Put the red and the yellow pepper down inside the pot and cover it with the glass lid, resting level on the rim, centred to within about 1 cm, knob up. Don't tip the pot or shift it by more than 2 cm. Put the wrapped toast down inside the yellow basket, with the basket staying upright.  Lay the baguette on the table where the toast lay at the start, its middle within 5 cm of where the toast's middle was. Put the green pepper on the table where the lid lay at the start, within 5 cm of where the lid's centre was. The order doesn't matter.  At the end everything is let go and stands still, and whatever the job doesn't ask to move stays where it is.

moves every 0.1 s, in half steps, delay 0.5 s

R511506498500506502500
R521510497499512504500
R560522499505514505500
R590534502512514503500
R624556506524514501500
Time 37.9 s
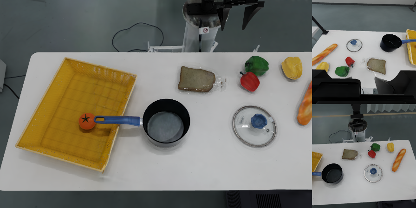C566 R567658395504567426400500495073

R639570509533516501500
R650578518541516501500
R650580526543516500500
R646578527545518500500
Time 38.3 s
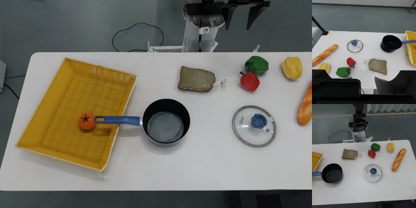C566 R574658394502566425400499496073

R644578527543518502500
R641576520539516501500
R640576517534514502500
R619570509527512500500
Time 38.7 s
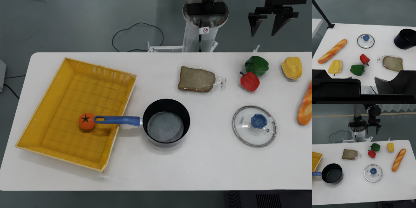C566 R601666394504576435400500494073

R602562501519510496500
R566564499517508498500
R538564494515506499500
R513564499514506503500
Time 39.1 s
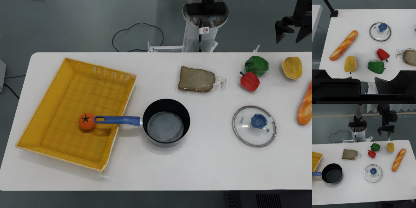C566 R628676394504585448400503497073

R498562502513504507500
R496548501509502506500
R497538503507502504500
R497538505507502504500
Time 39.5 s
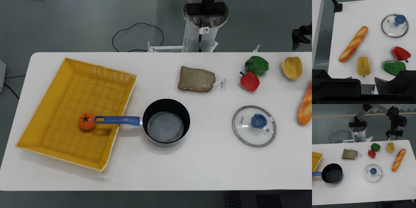C566 R645683391506588453400508500073

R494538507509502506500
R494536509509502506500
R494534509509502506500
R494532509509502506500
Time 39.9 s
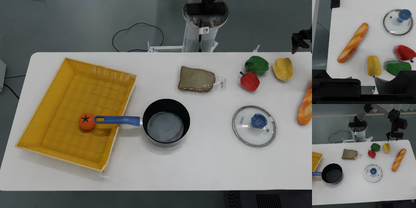C566 R647687391506589455400507502073

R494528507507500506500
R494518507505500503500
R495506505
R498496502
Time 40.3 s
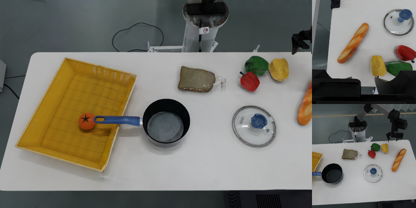C566 R647688390506589455400507502073

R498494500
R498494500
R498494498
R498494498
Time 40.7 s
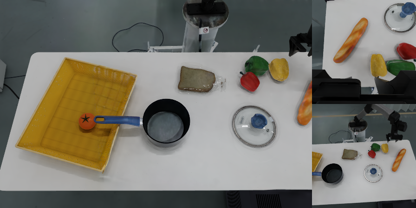C566 R646692391503591458400505502073

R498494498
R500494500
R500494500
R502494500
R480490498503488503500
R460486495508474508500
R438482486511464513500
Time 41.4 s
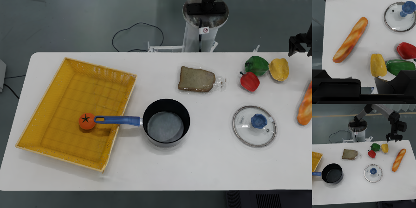C566 R646692391503591458400505502073

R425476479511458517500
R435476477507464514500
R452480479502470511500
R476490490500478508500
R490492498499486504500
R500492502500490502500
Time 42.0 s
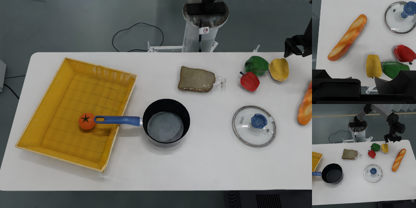C566 R640692390503593464400500494073

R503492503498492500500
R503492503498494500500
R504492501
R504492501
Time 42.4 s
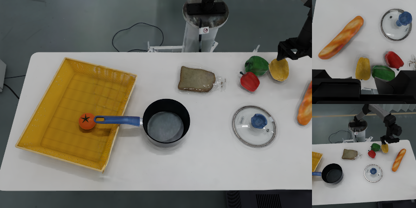C566 R631691386501594466401496483073

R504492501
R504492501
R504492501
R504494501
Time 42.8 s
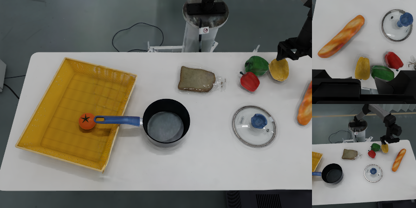C566 R631691386502594467402495481073

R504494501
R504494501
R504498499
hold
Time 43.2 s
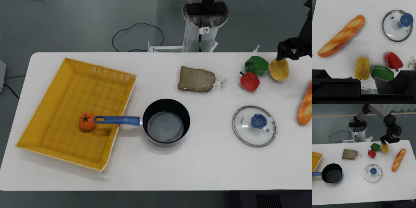C566 R631691386502594467402495480073

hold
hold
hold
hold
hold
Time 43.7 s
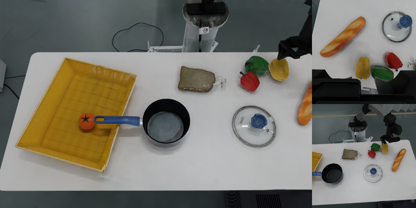C566 R631689386503594466402495480073

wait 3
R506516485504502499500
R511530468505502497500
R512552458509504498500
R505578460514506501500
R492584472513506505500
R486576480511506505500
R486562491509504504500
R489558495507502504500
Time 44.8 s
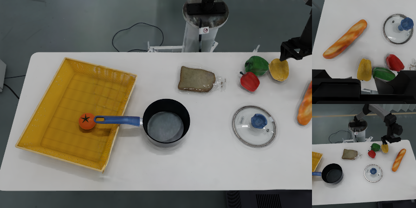C566 R634689384505593465402498479073

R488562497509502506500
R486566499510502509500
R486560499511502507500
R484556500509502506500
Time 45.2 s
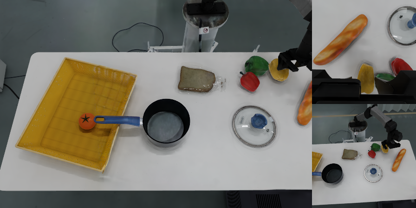C566 R634699380504595469402498481073

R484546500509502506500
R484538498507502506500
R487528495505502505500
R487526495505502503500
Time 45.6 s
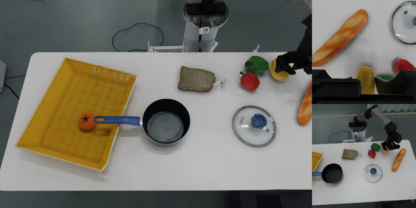C566 R634704380503595470402497481073

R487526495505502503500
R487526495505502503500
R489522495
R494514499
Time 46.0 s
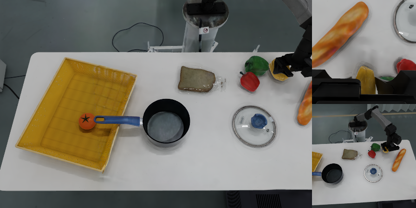C566 R634707380502596472402496481073

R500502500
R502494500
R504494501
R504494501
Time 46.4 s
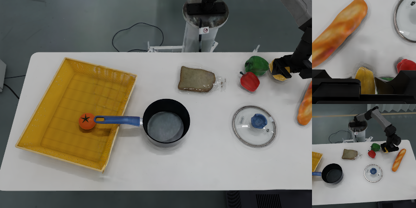C566 R633709380501596474402496482073

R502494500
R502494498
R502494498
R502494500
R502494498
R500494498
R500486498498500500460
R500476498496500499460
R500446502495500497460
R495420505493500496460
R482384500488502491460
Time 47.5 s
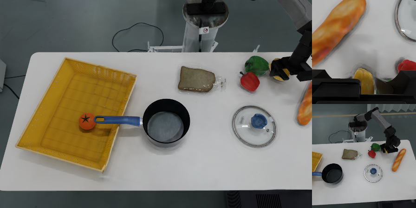C566 R632711380500597475402495482073

R470354489482502488460
R435340461473506482490
R399342430468508478490
R362370413466514478490
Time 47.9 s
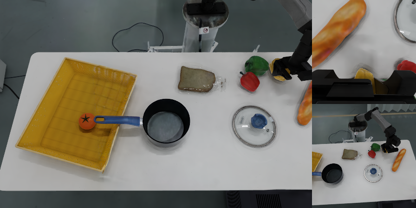C566 R632709379501597474402496482055

R346398403466516480490
R346424403466516480490
R356436402462514479490
R360442402458514478490
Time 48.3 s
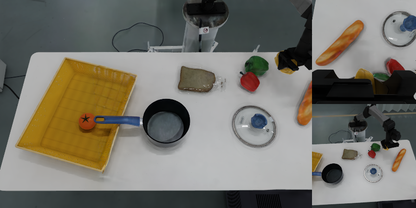C566 R629691376507594465402501483055

R358440402453516479490
R353450399451520481490
R349462398453522481490
R347460399453524483490
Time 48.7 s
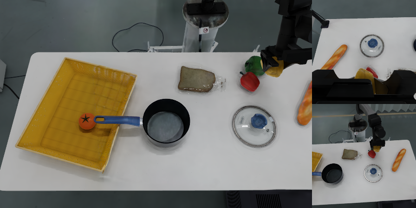C566 R602675360510585448401509495055

R346452401450524485490
R347466399454526485490
R346490401460526485490
R346510401466526486490
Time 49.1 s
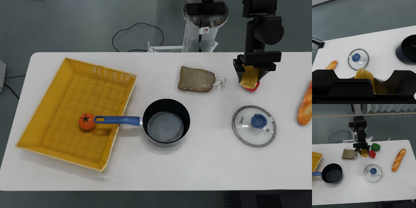C566 R575670346510573432402519506055

R347516408470526487490
R366512420474522490490
R388506433475518492490
R421508451481512494490
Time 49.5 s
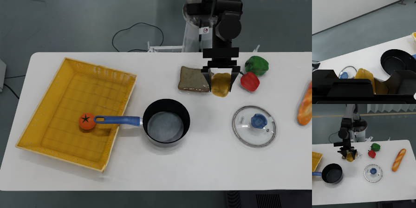C566 R544663331500553415406529517055

R439514461485508493490
R467528474494506492490
R483540484502504492490
R496538491504502493490
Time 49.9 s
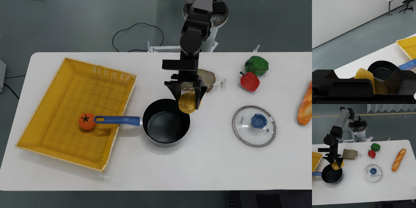C566 R519667319489542410410535527055

R497530493503502495490
R500524498503502495490
R500522498503502495490
R500522498503500495490
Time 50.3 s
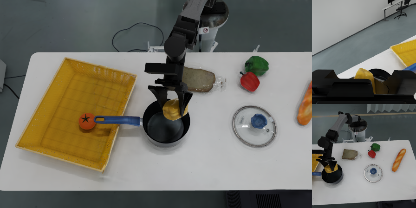C566 R511667315486537408411537528055

R500522498503500495490
R500522498
R500520498
R500510500
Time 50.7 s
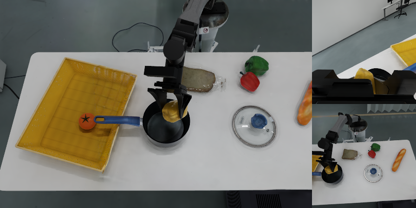C566 R511669314486537408412537528055

hold
R500494502
R500494502
R498494502
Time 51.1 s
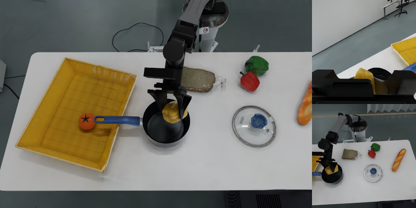C566 R511671314487538408412539528055

R498494502
R498494502
hold
R498504502
R498504502
hold
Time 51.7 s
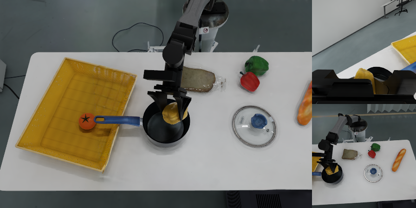C566 R511672314487539409413539529055

hold
hold
hold
R500524498504500499490
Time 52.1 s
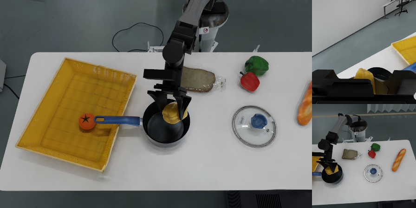C566 R511671314487538409413539529055

R503544495507500497490
R504572493511500496490
R506592493515500495490
R510598494515500495490
R512596494515498495490
R511578496513498497490
R511570498511498496490
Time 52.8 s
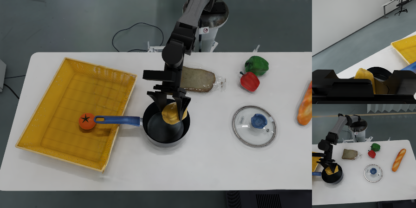C566 R511674313488540409413539529055

R513556499509498498490
R515544497507498497490
R515536497
R515540497506498499490
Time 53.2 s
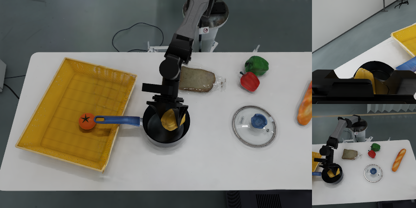C566 R511689313489548413414540532055

R517540498506498499490
R517542498506498499490
R517536498506498499490
R517530496
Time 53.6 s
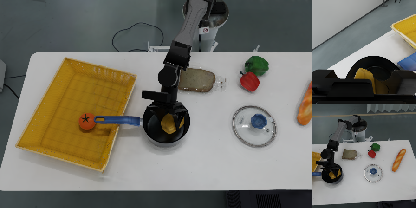C566 R511696313490551415415540534055

R517524496
R517518496
R517510496
R517510496
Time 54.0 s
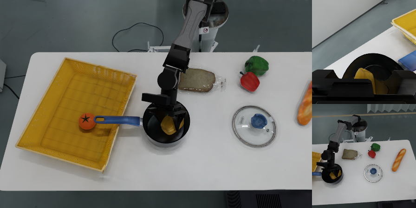C566 R511700314490553416415539535055

R517504496500498500520
R515498495500498502520
R512476494497498503520
R505454495493500505500
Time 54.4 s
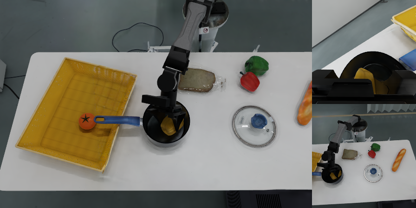C566 R511702314490554416415539535055

R494430499488502506500
R485406501486504507500
R481382502482504508500
R481358504477504509500
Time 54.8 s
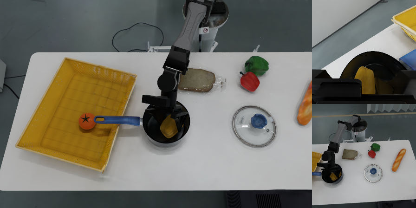C566 R511702314491554416415539535074

R481356504477504509500
R482366506479504510500
R484404507484504507500
R488436506490502506500
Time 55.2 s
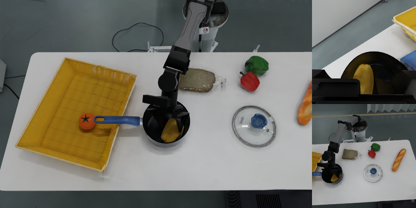C566 R512700313491553416415539535075

R491454504493502505500
R491458504493502503500
R491458504493502503500
R491458504493502503500
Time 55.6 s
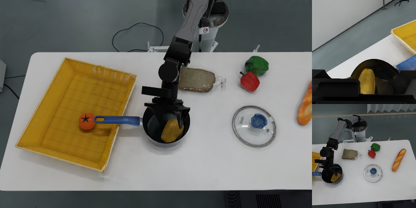C566 R510688313489547413414540532075

R491458504493502503500
R491458504493502503500
R493458505493502503500
R495460503493502503500
R498466502495502503500
R500482500
R502504500
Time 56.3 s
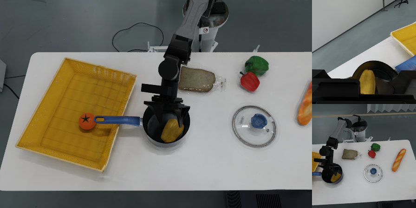C566 R510687313488547412414540533075

R502518498
R502518498
R502516498
R502516498
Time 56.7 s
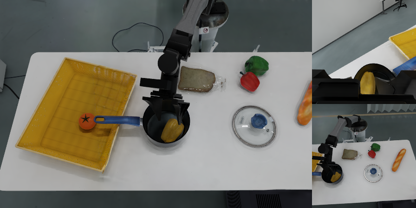C566 R509681314487543411414539532075

R500516498
R500516500
R500514500
R500516500
R500514500
R512478509498494502500
R527440518495488503500
R562436551508474500500
R594414575515462499500
R635410602522444501500
R664422619528430502500
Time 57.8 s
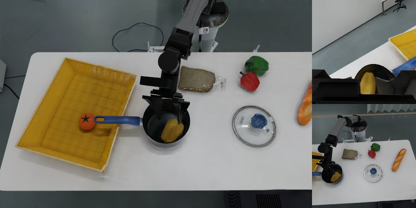C566 R509680314487543411414539532075

R682458630535418510500
R682490638538414515500
R672518644544412522500
R657526647547414529500
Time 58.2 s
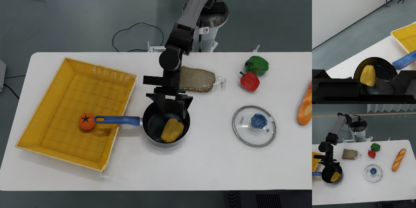C566 R514680321495551414412538529075

R647526640545416535500
R641520637545418537500
R637510626538424539500
R634504613530428540500
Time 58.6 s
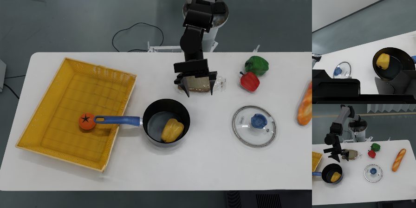C566 R539673337520564426405531501075

R619508591523442532500
R602508575520454527500
R568518550518470519500
R546530531519478515500
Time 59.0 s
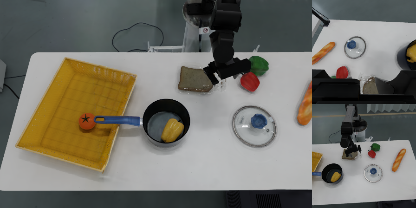C566 R567681357535585460409520463075

R523542509516488510500
R513548499515494507500
R504530501509496504500
R506508499503496503500
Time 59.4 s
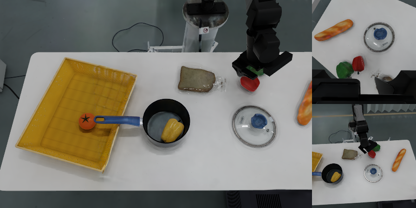C566 R589683369532593480421514440075

R508492502
R508490500
R508496502
R508496502
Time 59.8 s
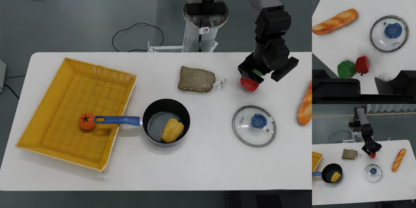C566 R591690370529595488423516439075

R506496499
R504498499
hold
R498506502
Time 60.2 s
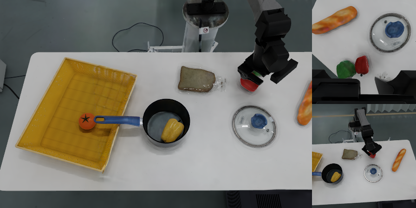C566 R591690370528595489423516439075

R498506502
R500504502
hold
hold
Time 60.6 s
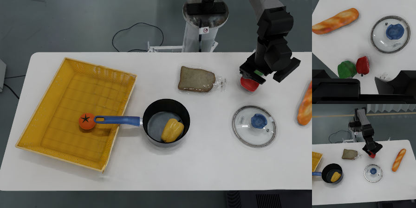C566 R592689369528595488423515437075

R514518485497502495500
R528532467494504490500
R534552469497506487500
R538568476501506486500
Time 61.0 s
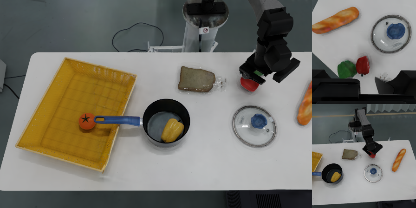C566 R592690370528595489424515437075

R531566489505506489500
R527554490502506492500
R523538489497504493500
R523530489495504493500
R521526490495502493500
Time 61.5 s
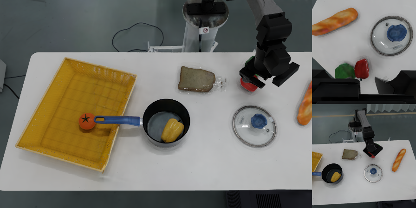C566 R594694367529595488423516438075

R520524492495502495500
R516522500497502495500
R515522506501502496500
R514510503
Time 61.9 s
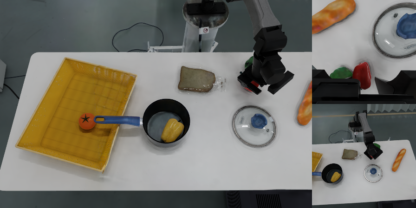C566 R596705368530595492423519440075

R512496494497504495500
R512494494497504495500
R512496494497502495500
R512494494495502495500
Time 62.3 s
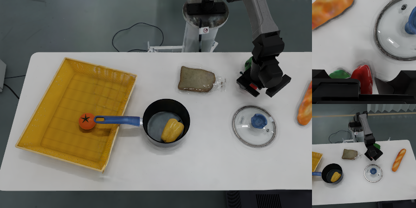C566 R597710369530595494423520440075

R512496494497502495500
R512496494497502495500
R512496494497500495500
R512496494497500495500
